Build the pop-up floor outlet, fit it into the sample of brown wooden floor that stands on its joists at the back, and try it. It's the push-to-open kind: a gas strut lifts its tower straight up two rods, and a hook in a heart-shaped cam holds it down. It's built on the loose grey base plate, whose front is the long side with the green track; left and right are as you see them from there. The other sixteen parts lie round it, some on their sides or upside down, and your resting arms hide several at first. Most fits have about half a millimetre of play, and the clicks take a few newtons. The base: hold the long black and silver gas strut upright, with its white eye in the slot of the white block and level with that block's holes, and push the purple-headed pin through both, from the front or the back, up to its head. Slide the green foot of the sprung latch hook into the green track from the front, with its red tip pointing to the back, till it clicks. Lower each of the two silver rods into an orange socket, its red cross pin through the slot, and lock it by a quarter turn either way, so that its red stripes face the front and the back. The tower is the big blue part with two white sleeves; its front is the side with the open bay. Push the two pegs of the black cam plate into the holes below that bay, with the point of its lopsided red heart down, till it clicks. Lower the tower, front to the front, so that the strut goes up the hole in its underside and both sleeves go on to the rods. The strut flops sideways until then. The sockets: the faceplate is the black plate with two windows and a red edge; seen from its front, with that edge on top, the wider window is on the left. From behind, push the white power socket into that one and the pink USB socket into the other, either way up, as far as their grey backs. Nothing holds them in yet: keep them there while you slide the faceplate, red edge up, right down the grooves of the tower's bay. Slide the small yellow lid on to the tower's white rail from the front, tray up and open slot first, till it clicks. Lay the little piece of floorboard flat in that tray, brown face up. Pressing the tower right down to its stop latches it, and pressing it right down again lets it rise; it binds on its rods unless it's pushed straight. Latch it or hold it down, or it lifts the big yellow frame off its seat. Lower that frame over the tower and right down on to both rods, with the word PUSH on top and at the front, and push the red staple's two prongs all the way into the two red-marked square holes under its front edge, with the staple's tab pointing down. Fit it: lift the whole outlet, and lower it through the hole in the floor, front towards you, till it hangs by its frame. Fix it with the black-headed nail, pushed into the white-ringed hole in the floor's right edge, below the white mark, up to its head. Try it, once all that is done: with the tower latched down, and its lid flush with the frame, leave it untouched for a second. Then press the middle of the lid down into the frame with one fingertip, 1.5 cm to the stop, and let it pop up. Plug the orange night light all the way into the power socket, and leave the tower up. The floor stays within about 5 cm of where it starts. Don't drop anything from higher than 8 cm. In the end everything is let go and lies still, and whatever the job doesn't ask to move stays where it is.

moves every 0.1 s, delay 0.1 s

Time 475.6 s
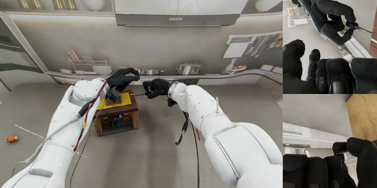C544 R505638393427568493518509402013e549583288 L494609388597477507506550586018e438608272

Re498496502
Re498496502
hold
hold
hold
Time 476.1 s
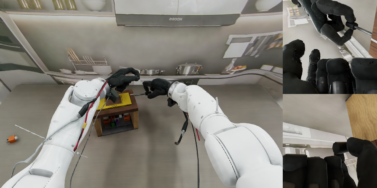C544 R505638393427568493518509402013e549583288 L494609388597477507506550586018e438608272

hold
hold
hold
R499500499
R498499499
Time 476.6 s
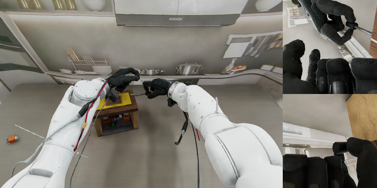C544 R505638392427568492519509402013e549584288 L494609388597477507506550586018e438608272

R498498500
R497499499
R496500499
R496500499
R496500499
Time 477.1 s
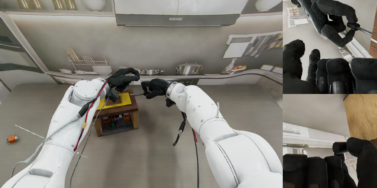C544 R503638392427568493518509402013e549588286 L494609388597477507506550586018e438608272

R495501498
R496501499
R498501499
hold
hold
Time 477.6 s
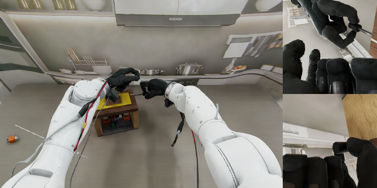C544 R502638392427568493518510402013e549589285 L494609388597477507506550586018e437608271

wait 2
L485498499500498499500
L470496498500496497500
L461496498500494496500
L461501497500494496500
L462504496500495497500
L461507495500495497500
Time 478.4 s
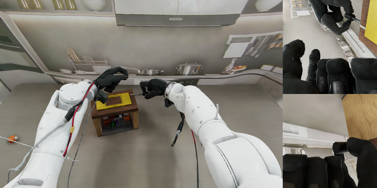C544 R502638392427568493518510402013e549589285 L478608386595471514502550587018e433611267

L471506496500496498500
L481507497499497499500
L486505497500498498500
L485505498
L484506498500498499500
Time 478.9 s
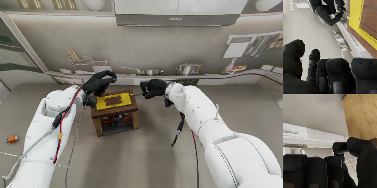C544 R502638392427568493518510402013e549589285 L468610385593467519500550587018e430613263

L484506498
L485506498499498499500
L485505498499497499500
L477510496500496498500
L469514494500496497500
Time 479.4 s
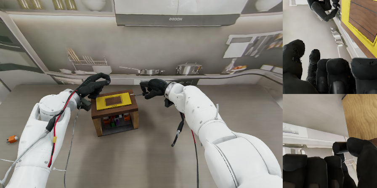C544 R502638392427568493518509402013e549589285 L461612383591465522498550587018e428614261

L464518494499495497500
L465520494499495497500
L466520493499495497500
L466521493499495496500
L467523493500495496500
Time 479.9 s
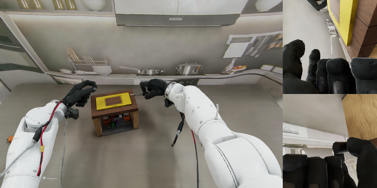C544 R502638392427568493518509402013e549589285 L444621380586459529494550586018e425616256

L469525492499494496500e490501492
L469525492499494496500e490501492
L480529492499494496500
L489529494499493495500
L497526495499494495500
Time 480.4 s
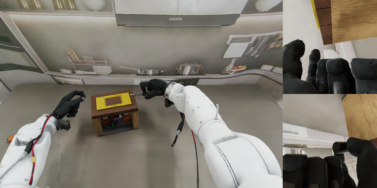C544 R502638392427568493518509402013e549589285 L432634377578452539489551585018e424617253

L498521496499495496500
L498513497499496497500
L503508499499498498500
L507506500
L508505500500499499500
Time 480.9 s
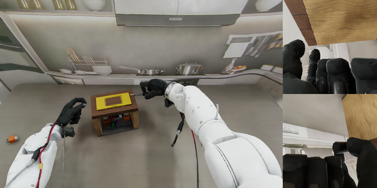C544 R502638392427568493518509402013e549589285 L433639376575449543487552584018e426618252

L506503500
L506503500
L506504500500499500500
L507505500500498499500
L508505500
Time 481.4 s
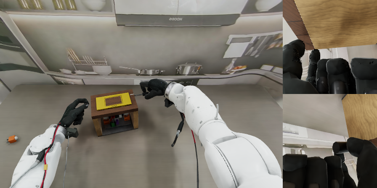C544 R502638392427568493518509402013e549589285 L435641376573448545485552584018e428618252

L506504500
L502502500
hold
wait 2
R497500499 L502499499
R495500499 L504498499
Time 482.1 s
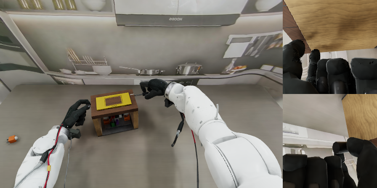C544 R502638392427568493518509402013e549589285 L437641376573448545485552584018e429619252

R492500498500499501490 L505498498
R489500497 L505499498500500501500
R488500496499498500490 L503500498
R487499496499498501490 L503500499
R487499496 L502500499
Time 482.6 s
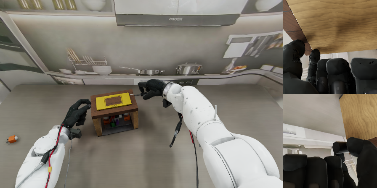C544 R500638391427568492519509402013e548590285 L438641376573449545485552584018e430619250

R485499495 L502500499
R482499495500497501504 L503500499
R480499494500497501500e493501499 L503500500
R480499493 L503501500
R480499493 L503501500
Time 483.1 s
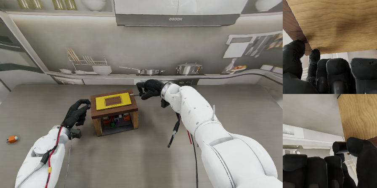C544 R497638391427568492518509402013e547590285 L438641375573449545484552584018e430619250

R479499493500497502500 L503500500
R478499492500497502500 L503500500
R484499494 L503501500
R490499496 L503500500
R491499497 L502500500
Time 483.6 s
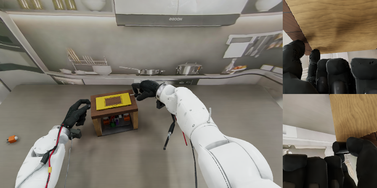C544 R492638389426567491520509402012e546591284 L438641375573449545484552584018e430619250

R492499497 L502500500
R494499498 L502500500
R496499499 L502500500
R498499499
R498499499
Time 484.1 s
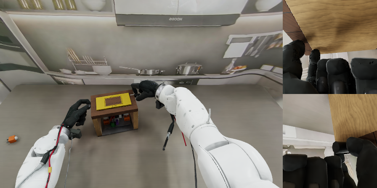C544 R491638389426567491520509402012e546592283 L438641375573449545484552584018e430619250

R497499499
R497499499
R497499499
R497499499
R497499499
R497499499
R497499499
R498499499
R498499499
R498499499
R498499500
R497499500
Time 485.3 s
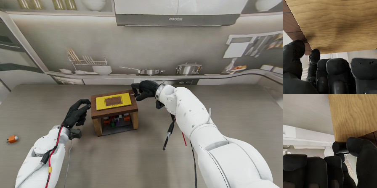C544 R492638389426567491520509402012e546592283 L438641375573449545484552584018e430619250

R498500499
R498500499
R498499500
R498499500
R498500499
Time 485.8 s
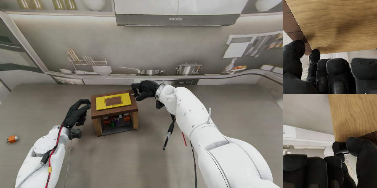C544 R491638389426567491520509402012e546592283 L438641375573449545484552584018e430619250

R498500499
R498499500
R498500500
R498500499
R498500499
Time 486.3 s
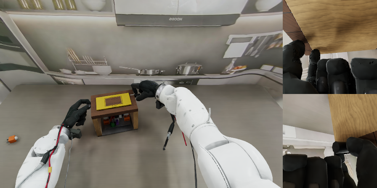C544 R491638389426567491520509402012e546591284 L438641375573449545484552584018e430619250

R498499500
R498499500
R498500499
R498500499
R498499500
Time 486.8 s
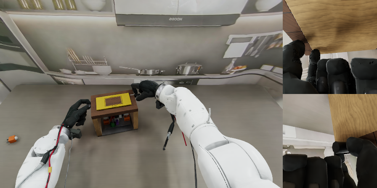C544 R491638389426567491520509402012e546592283 L438641375573449545484552584018e430619250

R498499500
R498500499
R498500499
R498499500
R498499500
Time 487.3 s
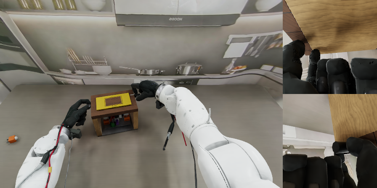C544 R491638389426567491520509402012e546592283 L438641375573449545484552584018e430619250

R498500499
R498500499
R498499500
R498499500
R498500499
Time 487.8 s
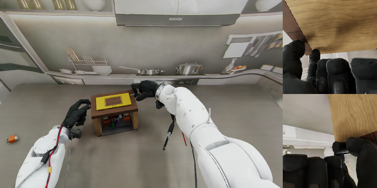C544 R491638389426567491520509402012e546592283 L438641375573449545484552584018e430619250

R498500499
R498499500
R498499500
R498500499
R498500499
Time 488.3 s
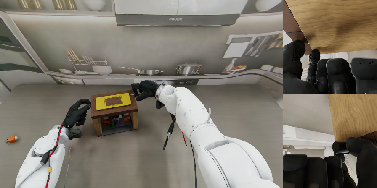C544 R491638389426567491520509402012e546592284 L438641375573449545484552584018e430619250

R498499500
R498499500
R498500499
R498500499
R498499500
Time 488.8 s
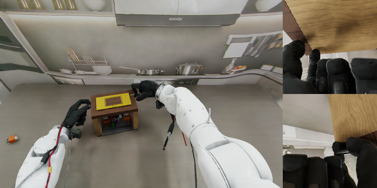C544 R491638389426567491520509402012e546592283 L438641375573449545484552584018e430619250

R498499500
R498500499
R498500499
R498499500
R498499500
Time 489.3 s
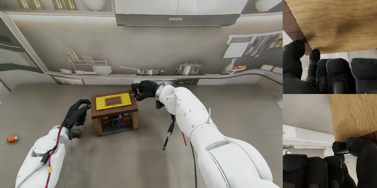C544 R491638389426567491520509402012e546592283 L438641375573449545484552584018e430619250

R498500499
R498500499
R498499500
R498499500
R498500499
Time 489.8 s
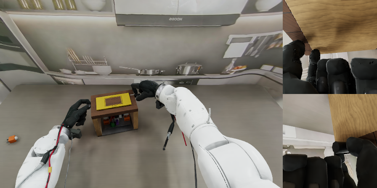C544 R491638389426567491520509402012e546592283 L438641375573449545484552584018e430619250

R498500499
R498499500
R498499500
R498500499
R498500499
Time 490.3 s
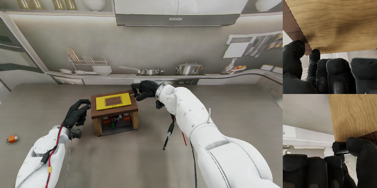C544 R491638389426567491520509402012e546592283 L438641375573449545484552584018e430619250

R498499500500500500515
R498499500500500500515
R498499500500500500508
R497499499
R497499499
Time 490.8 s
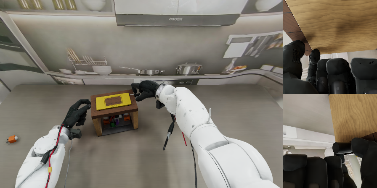C544 R492638389427568491520508402021e546592283 L438641375573449545484552584018e430619250

R497499499
R497498499
R497498499
R496499499
R496499499
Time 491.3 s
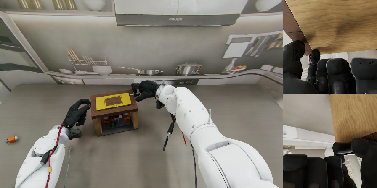C544 R492639389427568491520509402022e546592283 L438641375573449545484552584018e430619250

R496498499
R496498499
R496498499
R496499499
R496499499
R496499499
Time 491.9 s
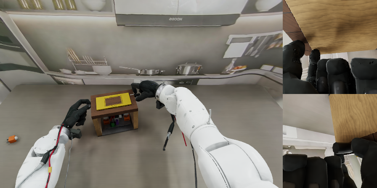C544 R492638389427568491520509402022e546592283 L438641375573449545484552584018e430619250

R496498499
R496498499
R496499499
R496499499
R496499499
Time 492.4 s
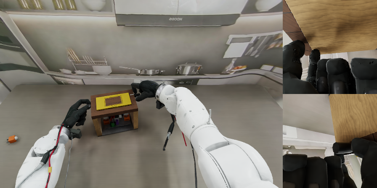C544 R492638389427568491520509402022e546592283 L438641375573449545484552584018e429619250

R496499499
R496499499
R502494500500499501506 L490500497499501502518
R508489501500499501506 L478500494499502504518
R513483503500500500500 L469501494498502511509
R518483506499503498500 L465505494497502516500
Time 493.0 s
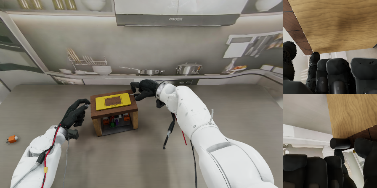C544 R492635388427567489522508403027e546593282 L434642374578455543484553583035e426618250

R504489506496506495500 L468506494497503518500
R488493505494508493500 L469507494496503519500
R477492499493507494500 L469506494496503519500
R478492496492508495500 L470505494497503519500
R479493493491508496500 L470505494497504519500
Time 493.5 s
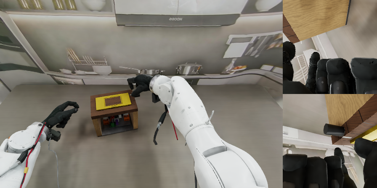C544 R486631388433573488511494401028e542595280 L421646371591487539473552581036e414615248

R479492490491507496500 L471505494496504518500
R481492487490506497500 L470504495497503518500
R481492484490506498500 L471502495497503519500
R481492481490506498500 L471503495497504519500
R481492478489506498500 L471503495497504519500
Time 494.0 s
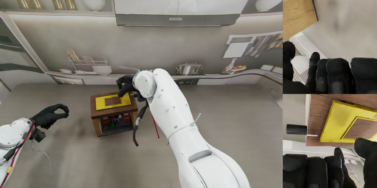C544 R474627379436574481500475403028e534596278 L410650367593521530463548580036e404610248

R483492478490505499500 L471503495497503518500
R485493479491504499500 L472502495497503518500
R492503487494503499500 L473502496497504519500
R497512494497502500500e505501501 L473502496497504519500
R503512499e509501503 L472502496497504518500
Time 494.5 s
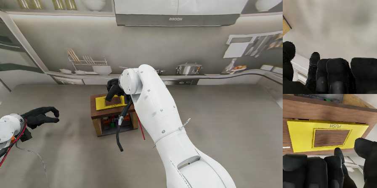C544 R465626369434571474496462408028e529597276 L397655364581555519455539580036e396605248

R507508502 L473502495497504518500
R505502503 L473502496497504518500
R506502504 L474502496497504518500
R506502504 L473502496498504518500
R504501502 L474502496498504518500
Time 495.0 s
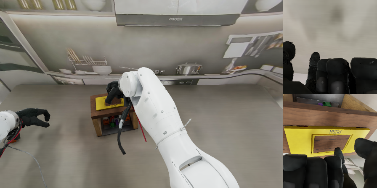C544 R466627370435571474495462408028e531597276 L386659361562578509450530582036e392600248

R502500501e508498505 L474503496497504518500
Re509497505 L475502496497504518500
R502501501 L474502496497504518500
L475502496497505518500
L475502496497505518500
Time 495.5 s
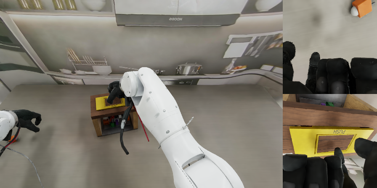C544 R467627370435572474494462408028e533597277 L375662358533594498449519584036e389597249

L474503496497504518500
L474504496497504518500
L475504495497504518500
Re506497504 L484501497499502510500
Re506497504 L486501498499502508500
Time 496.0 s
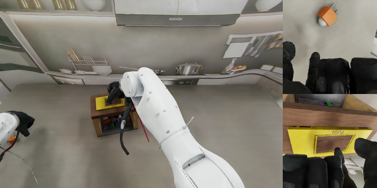C544 R466627370434571474495461408028e533597277 L365666355505599491451510587036e388595250

R502500501 L482501497499502511500
L483501497498502511500
L489499499499501506500
L490499500500501505500
L489499499500501506500
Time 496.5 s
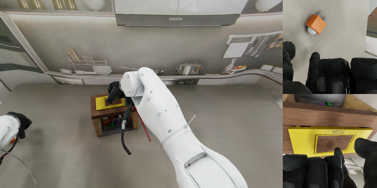C544 R467627370435571474495462408028e534597278 L360667354489599488453505588036e387595250

L490500498499501505500
L490499499499501505500
L490499499499501505500
Re505497504 L490500499500501505500
Re505497504 L492499499500501504500
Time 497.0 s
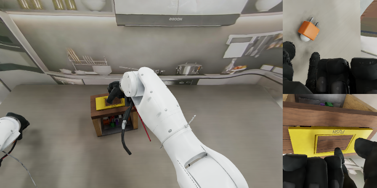C544 R466627370434571474495461408028e535597278 L356668353479597486455503589036e388595251

L496499500
L497498501
L497497501
L498498500
L498498500
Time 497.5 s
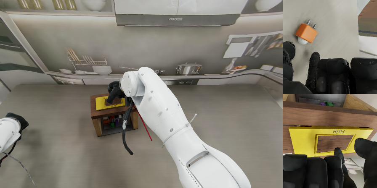C544 R467627370435571474495462408028e536596278 L355669353477596486456503590036e388594251

L498498500
L498498500
hold
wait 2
L496504497
L494507494
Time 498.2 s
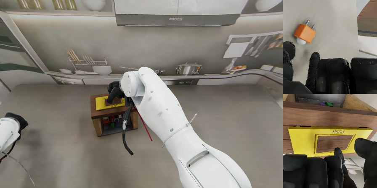C544 R467627370435572474494462408028e536596279 L355668353478597487456502590036e387594250

L494507493
L495506495
L495505497
L494506496
L495505496
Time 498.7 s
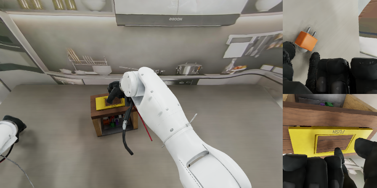C544 R467627370435572474494462408028e536596279 L352671351477597487456502590036e387595250

L496506496
L496506497
L497505498
L499503499
hold
